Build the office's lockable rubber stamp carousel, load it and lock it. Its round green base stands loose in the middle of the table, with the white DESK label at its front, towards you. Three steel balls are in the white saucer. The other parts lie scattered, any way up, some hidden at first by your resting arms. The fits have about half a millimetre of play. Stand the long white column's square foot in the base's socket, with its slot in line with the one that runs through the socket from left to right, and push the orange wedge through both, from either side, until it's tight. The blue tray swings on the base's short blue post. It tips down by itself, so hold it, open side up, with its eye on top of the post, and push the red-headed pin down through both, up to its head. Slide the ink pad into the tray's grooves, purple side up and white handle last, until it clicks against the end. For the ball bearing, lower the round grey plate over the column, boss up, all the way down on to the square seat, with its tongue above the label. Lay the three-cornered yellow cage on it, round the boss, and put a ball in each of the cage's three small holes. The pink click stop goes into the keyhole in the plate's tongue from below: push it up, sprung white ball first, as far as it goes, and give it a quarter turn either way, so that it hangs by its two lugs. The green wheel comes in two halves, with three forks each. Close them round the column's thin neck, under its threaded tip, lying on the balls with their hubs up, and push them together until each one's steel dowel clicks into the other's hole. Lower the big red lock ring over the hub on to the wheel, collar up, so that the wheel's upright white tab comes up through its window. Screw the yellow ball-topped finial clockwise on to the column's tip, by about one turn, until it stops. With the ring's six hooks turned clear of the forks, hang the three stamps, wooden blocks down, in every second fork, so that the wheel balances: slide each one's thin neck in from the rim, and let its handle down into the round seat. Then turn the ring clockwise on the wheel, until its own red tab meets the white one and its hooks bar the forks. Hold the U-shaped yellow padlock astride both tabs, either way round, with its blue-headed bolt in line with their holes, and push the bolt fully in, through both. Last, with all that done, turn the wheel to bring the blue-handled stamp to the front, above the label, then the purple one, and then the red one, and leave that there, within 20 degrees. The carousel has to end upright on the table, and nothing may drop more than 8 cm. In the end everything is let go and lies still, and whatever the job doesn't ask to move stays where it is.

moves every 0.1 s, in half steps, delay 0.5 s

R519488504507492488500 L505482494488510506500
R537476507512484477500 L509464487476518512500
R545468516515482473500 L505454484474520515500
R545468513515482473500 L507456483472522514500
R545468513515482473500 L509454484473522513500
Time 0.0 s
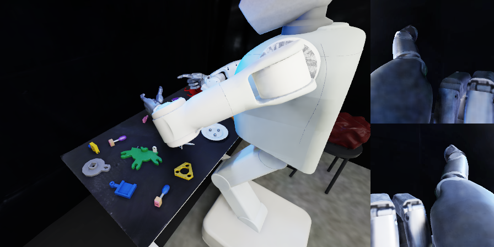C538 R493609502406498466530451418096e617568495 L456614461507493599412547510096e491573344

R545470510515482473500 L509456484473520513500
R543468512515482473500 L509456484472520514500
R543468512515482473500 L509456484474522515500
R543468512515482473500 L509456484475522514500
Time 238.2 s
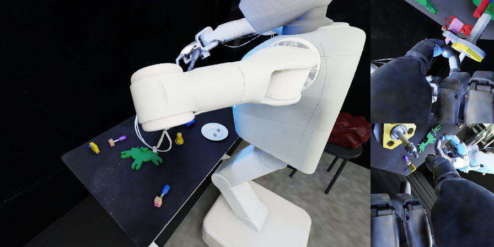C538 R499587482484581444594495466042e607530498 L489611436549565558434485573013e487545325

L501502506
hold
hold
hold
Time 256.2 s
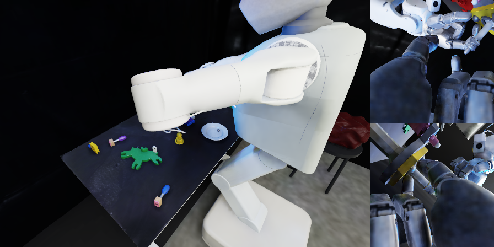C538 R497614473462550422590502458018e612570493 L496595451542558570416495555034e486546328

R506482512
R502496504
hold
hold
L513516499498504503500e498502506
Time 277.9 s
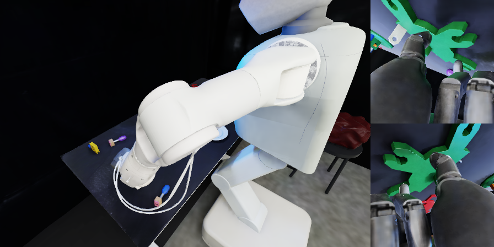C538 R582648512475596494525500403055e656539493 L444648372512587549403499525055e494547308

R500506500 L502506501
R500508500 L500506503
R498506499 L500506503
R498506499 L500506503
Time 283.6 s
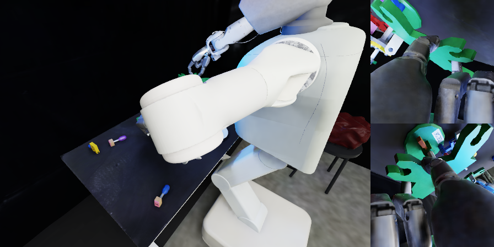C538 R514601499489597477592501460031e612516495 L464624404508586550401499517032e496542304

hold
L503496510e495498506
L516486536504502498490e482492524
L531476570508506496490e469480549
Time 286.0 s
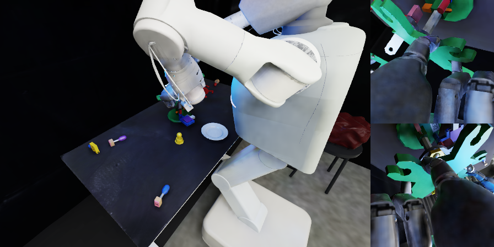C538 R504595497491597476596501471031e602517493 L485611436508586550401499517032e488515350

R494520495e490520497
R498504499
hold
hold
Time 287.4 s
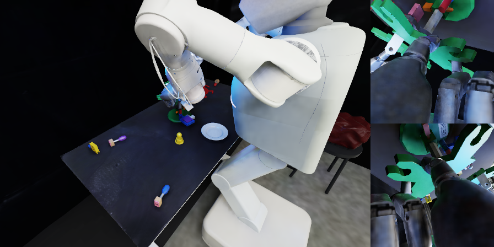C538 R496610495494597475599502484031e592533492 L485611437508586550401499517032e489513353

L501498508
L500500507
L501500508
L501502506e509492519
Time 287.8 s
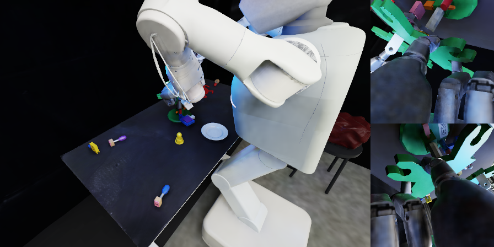C538 R496610495494597475599502484031e592533492 L485611439508586550401499517032e490512356

Le508492516
hold
hold
hold
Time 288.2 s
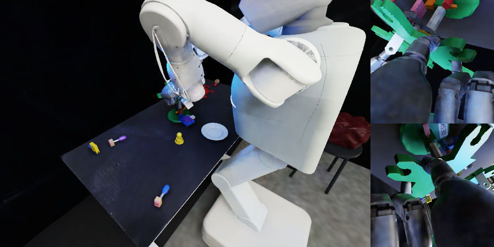C538 R496610495494597475599502484031e592533492 L485610440508586551401499517032e491510359

hold
hold
R500502497 L500502503
R499502494 L502504504
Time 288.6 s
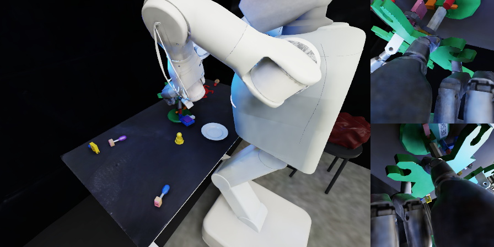C538 R496610495494597475599502484031e592533492 L486611441508586550401499517032e492510361

R499504494 L504504505
R500502497499500502490 L502502504
R500502497 L500504503502500501490
R498502496497502500490 L499504504e505500516
R496502495 L501504506e505498516
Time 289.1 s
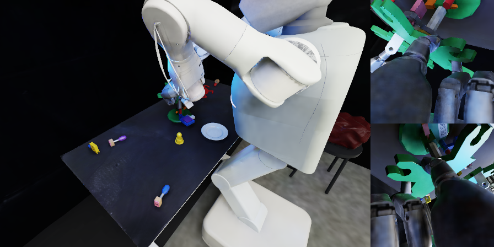C538 R496610494494597475599502484031e592533492 L486611441508586550401499517032e492510361

R500502497 L501502506
R500502497 L502504504
R499504494497500500490 L502504504503500500490
R499504494e506514505 L501506506
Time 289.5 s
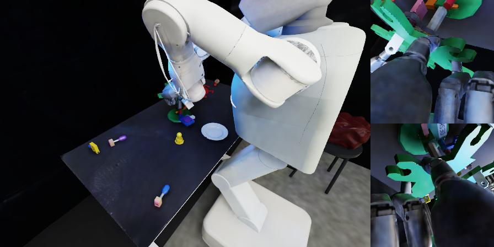C538 R496611493494596474599502484031e592533493 L486612442508586551401499517032e492510363

R498502496e508512506 L500504503
hold
hold
hold
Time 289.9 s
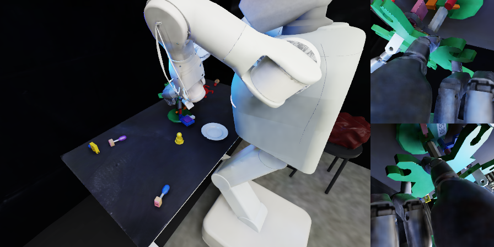C538 R495611492494596473599502484031e592534493 L486612443508585551402498517032e492511365

hold
hold
hold
hold
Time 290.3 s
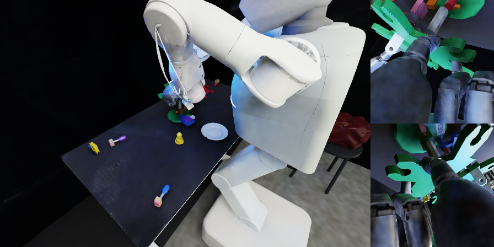C538 R495612491493596472599502484031e593536493 L486613443508585552401498517032e492512365

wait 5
R501498496499502502490 L501500506
R499498492 L500498510502502501490
R498498493498502503490 L500500507
R498498493 L501500506
R499500492 L501500506
R498500493
R499498494 L500500503
R498498493 L501500506
R498498493 L501502506
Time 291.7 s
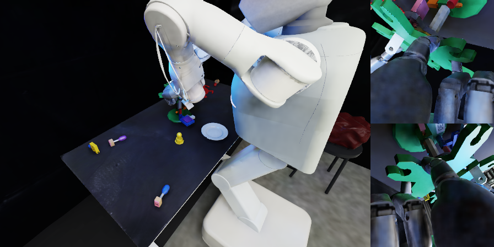C538 R495612490492596472598503482031e593536493 L486613445508585553402498518032e492512366

R498498493 L501502506
R497498490 L501500506
R496500492 L501500506
R498500493 L501500506
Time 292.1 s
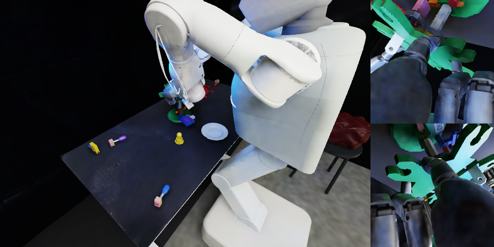C538 R495612489492596472598503482031e594535494 L486613446508585553402498518032e492512366

R499500492 L501500506
R497498490 L502500504
R496498495 L501500506
L501500508
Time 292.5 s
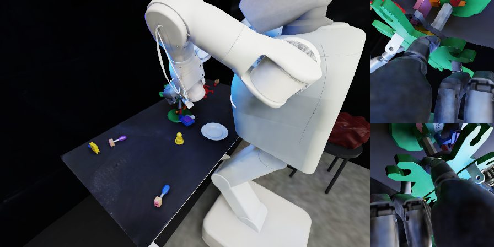C538 R495612488492596472598503482031e594535494 L487613447508585553402498518032e492512367

R500498497 L501500506
R499498494e503508502
R499498494e503510502 Le505494506
R499500494 Le505494506
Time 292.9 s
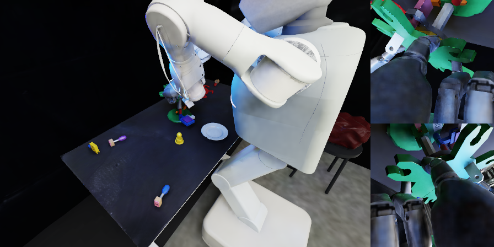C538 R494612487492596472598503482031e593535494 L487613448508585553402498518032e493512368

R499500494
R499498494
R499498494
R499498494
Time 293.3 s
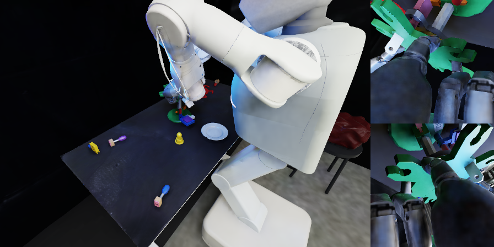C538 R494612487492596472598503482031e594536494 L487613448508585552402498518031e493513369

R498498496
R498500496500498500517 L502498501501502498517
R499500494500498500517 L502498501501502498517
R499498494500498500515 L502498504500500500516
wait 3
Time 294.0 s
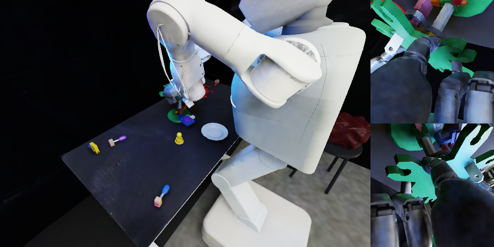C538 R494612487492596472598503482031e594536494 L487613448508585552402498518031e493512369

hold
hold
hold
hold
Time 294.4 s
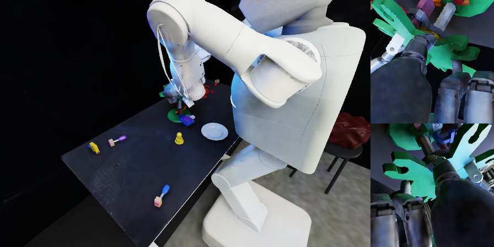C538 R494611487492596472598503483040e594536494 L487613449508585552402498518042e493511369

hold
R502482511 L501488488
R503462522 L501474476
R507456528500508500511 L500468473
R510456527498514499511 L500468473
R507472518500512500528 L499482484
R504488508500508500523 L500496497
R504494505500506500512
R502492507
R502492504500504500500
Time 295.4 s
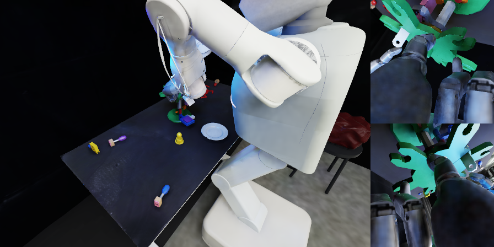C538 R495604491491596472598503479048e596533495 L487607444508585552402498518042e494507365

R502494504500506500500
R502496504
R502494504498504499500
R502494504498506499500
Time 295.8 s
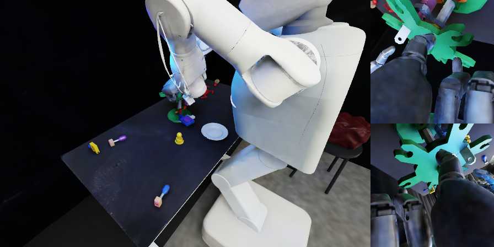C538 R496601493490596473597503474072e599531495 L487606443508585552402498518042e494506363

R502494504
R502494504500504500500
R502494504500506500500
R504494505
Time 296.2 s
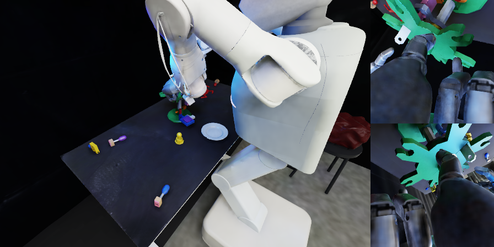C538 R496600493489596473596503471072e600530496 L487606443508585552402498518042e494506363

R503496502500504500500
hold
hold
hold
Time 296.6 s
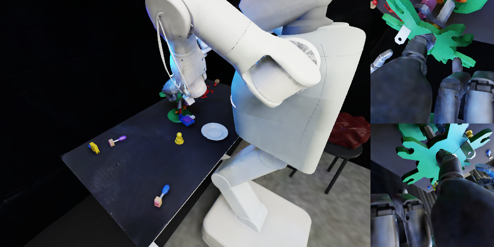C538 R497598494488596473595503468073e601529496 L487606443508585552402498518042e494506363

hold
R498506509500504500500e500502500
R496524529496518502500e497510500
R493550557495538504500e496520502
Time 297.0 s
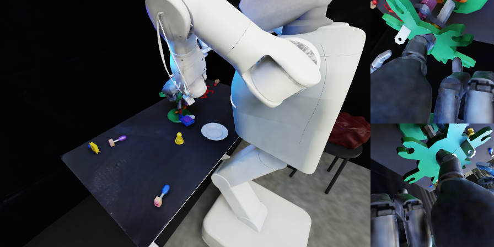C538 R497598494488596473594503466073e602529496 L487606443508585552402498518042e494506363

R502574586493554502500e496528502
R517590609493568500500e494532501
R539602626497578498500e494536501
R565606632499582494500e497538500
R589606629499582492500e497538500
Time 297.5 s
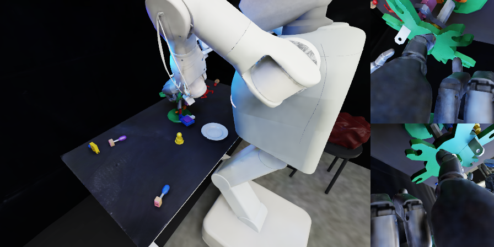C538 R496601499483595473590503456073e602531496 L487606443508585552402498518042e494506363

R602596614502576491500e498534499
R601580592503566490500e498530499
R586558565503550490500e498522499
R553534536502530494500e498514499
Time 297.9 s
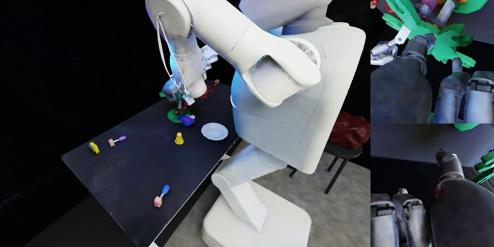C538 R502621524471594482555501416073e601537497 L487606443508585552402498518043e494506363

R519512511501512498500e500506500
hold
hold
hold
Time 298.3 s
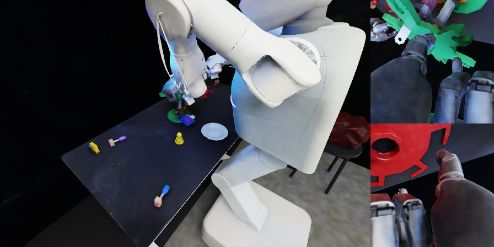C538 R522640547473596498504500400073e601544497 L487606443508585552402498518043e494506363

hold
R502502501
R502506501
R503508500
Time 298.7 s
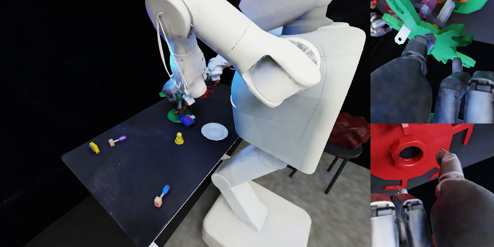C538 R526643550474597502495500400073e601546497 L487606443508585552402498518043e494506363

R501508498
R501506498
R501506498e485494494
R500508500e482494494
R497506498
R501506498
R501508498
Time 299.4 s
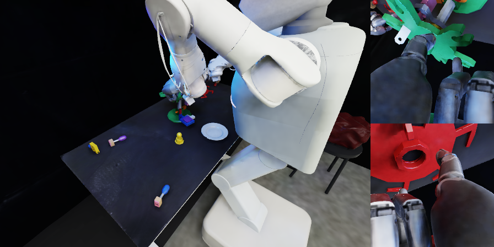C538 R527644550474597502495500400073e600546496 L487606443508585552402498518043e494506363

R501508498
R498504499
R498504499e486496495
R498508499e485496494
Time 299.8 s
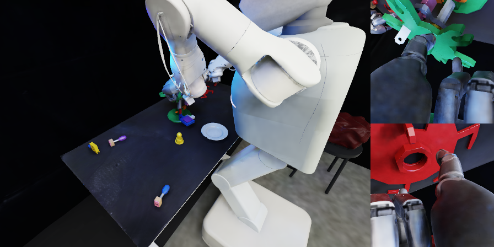C538 R527645550474597502495501400073e598546496 L487606443508585552402498518043e494506363

R497506500
R500508500
R498508499
R498506499
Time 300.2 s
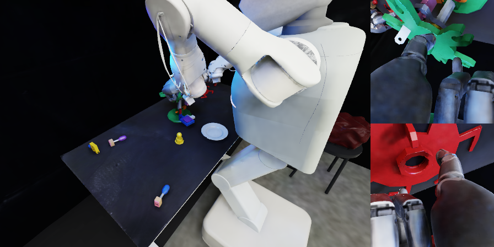C538 R527647550474597502495500400073e598547495 L487606443508585552402498518043e494506363

R498506499
R498506499
R497508498
R496508499
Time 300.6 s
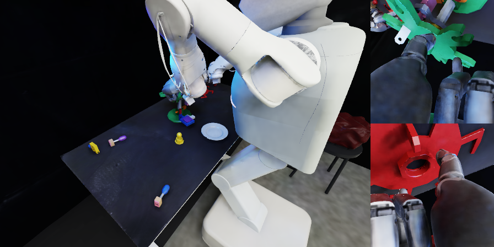C538 R527648550474597502495501400073e596547495 L487606443508585552402498518043e494506363

R497506500e486500495
R498506499e486498495
R496506499
R498504499
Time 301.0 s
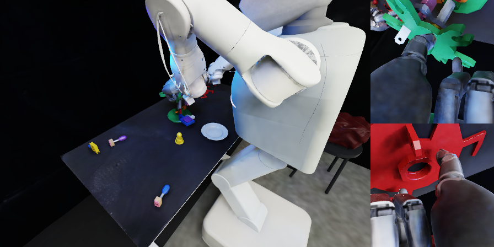C538 R527650550474597502495501400073e596548494 L487606443508585552402498518043e494506363

R498502499500498500490
R498500499500498500490
hold
hold
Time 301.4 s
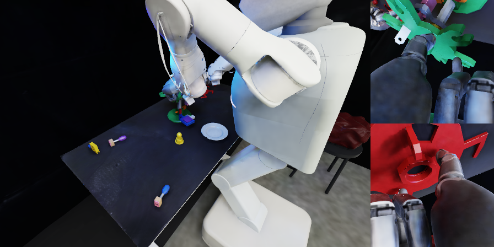C538 R527651550474597502495501400073e594549493 L487606443508585552402498518043e494506363

hold
hold
R500500500500500500494
R500500500500500500494
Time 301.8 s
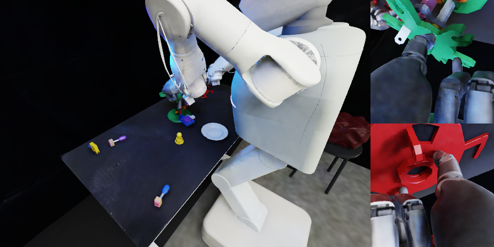C538 R526651550474597502495501400065e594549493 L487606443508585552402498518043e494506363

hold
hold
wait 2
R500500500500500500493
R500500500500500500493
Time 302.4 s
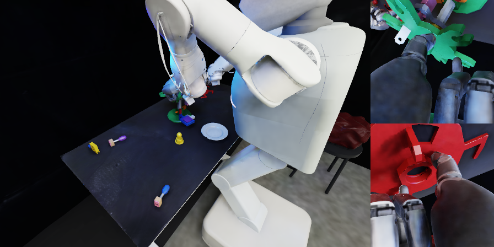C538 R526651549474597502495501400059e594549493 L487606443508585552402498518043e494506363

hold
hold
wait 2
R500500500500500500494
R500500500500500500494
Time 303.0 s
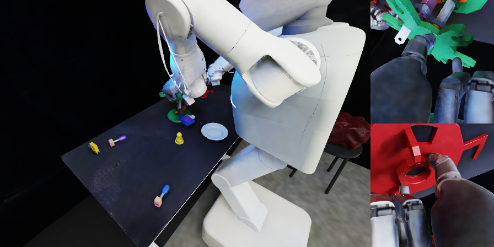C538 R526651549474597502495501400052e594549493 L487606443508585552402498518043e494506363

hold
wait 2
R500500500500500500460
R500500500500500500460
R500500500500500500460
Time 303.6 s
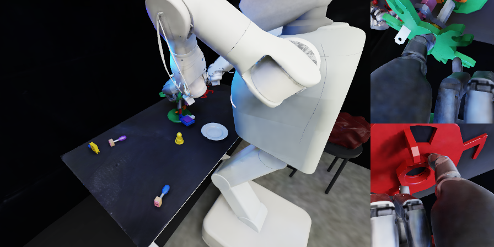C538 R526651549474597502495501400050e594549493 L487606443508585552402498518043e494506363

hold
hold
hold
hold
hold
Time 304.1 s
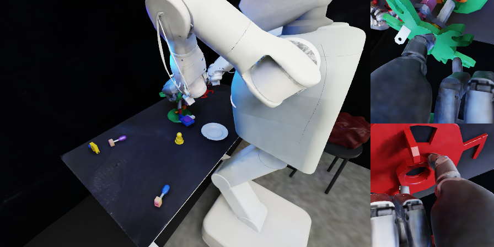C538 R526651549474597502495501400050e594549493 L487606443508585552402498518043e494506361

hold
L490454503509506492500
L480410507519512481500
L472392507523514479500
L474394505521514478500
L483438503512506487500
L494484501
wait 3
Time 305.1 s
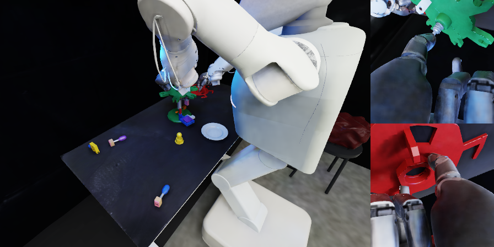C538 R526651549474597502495501400050e594549493 L484589444524576561404508528043e494503345

hold
R500480500
R500460500
R499442504
R500438503
R500430503
R500424503
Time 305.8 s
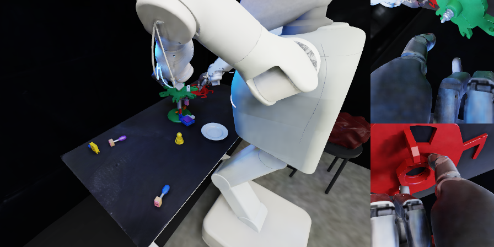C538 R526651549474597501496500400050e594548493 L482584445527573563405510529043e494503339

R500454503
R500488503e494486495
Re491494496
hold
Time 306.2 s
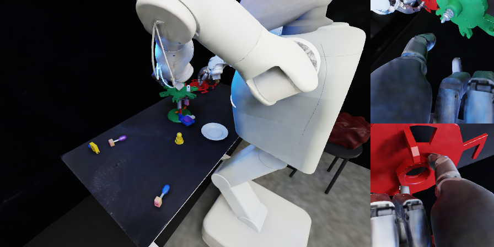C538 R526639549474597501496500400050e596539495 L482584445527573563405510529043e494503339

hold
hold
hold
hold
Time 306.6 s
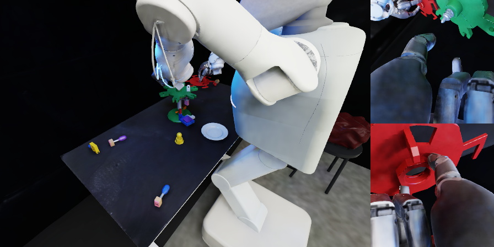C538 R527632549475597501496500400050e598532495 L482584445527573563405510529043e494503339

hold
hold
R485484487496496502490e503490500
R449442451491486506490e508464496
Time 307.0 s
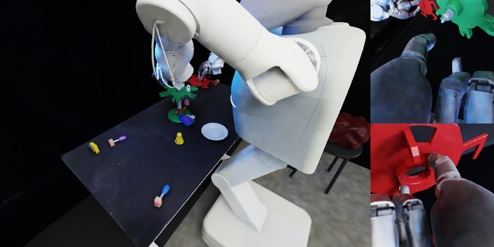C538 R526631549474597502496500400050e598531495 L482584445527573563405510529043e494503339

R412386403485470507490e516432492
R393334365484456508490e526410485
R403300337490446507490e537402477
R433292327499440504490e546404471
R467312339509444502490e548416468
R492354372513456499490e541436471
R504414424511472498490e526462482
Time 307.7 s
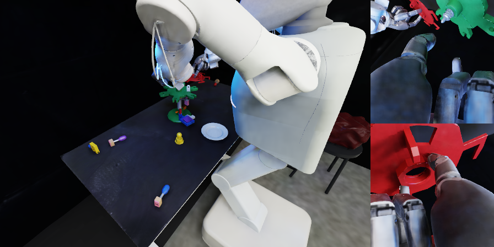C538 R513614534471595489512492401050e600522493 L482584445527573563405510529043e494503339

R503468472506490499490e510486493
R501496496
hold
hold
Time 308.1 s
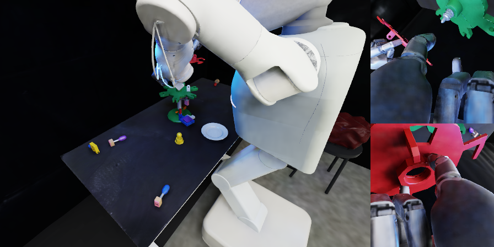C538 R501573499477595479551493414050e608504488 L482584445527573563405510529043e494503339

hold
R485534477504490498490e477510501
R450610416511468498490e421534499
R436666357510450500490e385558495
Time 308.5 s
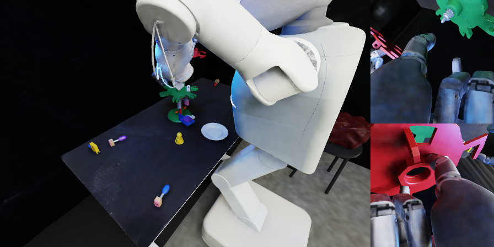C538 R502566492479596480557496418050e610500486 L482584445527573563405510529043e494503339

R458640365504456501490e407556491
R486560435500480500490e459526495
R497510488
hold
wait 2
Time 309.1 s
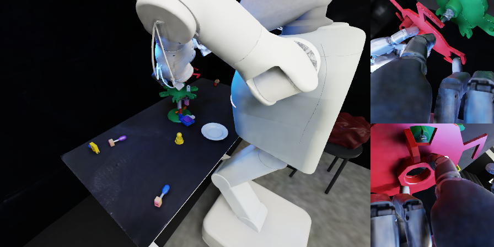C538 R493589473483597482576501434050e597507486 L482584445527573563405510529043e494503339

L505502504504504495500e492514494
L513510512512512487500e477546481
L512518514521518478500e466580465
L500522500523516475500e468596452
